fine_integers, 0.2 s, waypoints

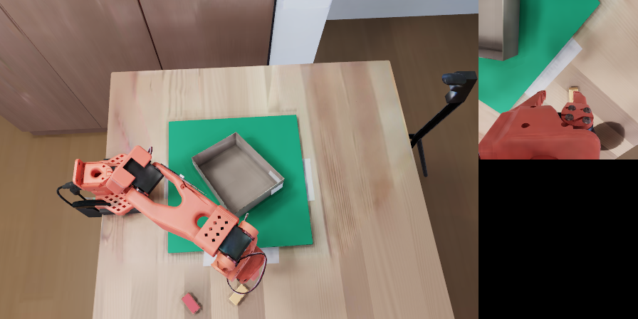R 191 -155 76, 0 0 -100, 66 -75 0, 32. Camera 184 -202 664, 2 35 -94, 100 -5 0
19081,-15544,7583,29368,11108,-26,3180

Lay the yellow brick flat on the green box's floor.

18900,-19040,6083,29150,11636,-28,3266
